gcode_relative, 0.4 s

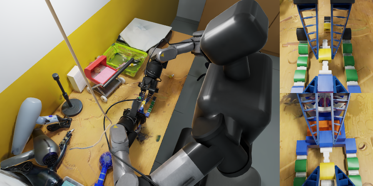R 339 -21 54, -4 67 -74, 100 5 0, 18. L 335 34 52, 5 -90 -44, -100 -6 1, 18. Camera 118 469 866, 27 -53 -81, -89 -45 0

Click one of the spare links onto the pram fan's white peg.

T1 G91 G1 X-0.4 Y7.2 Z1.1 A0.0 B0.0 C0.0 S0.0
T2 G91 G1 X0.0 Y0.0 Z0.0 A0.0 B0.0 C0.0 S0.0
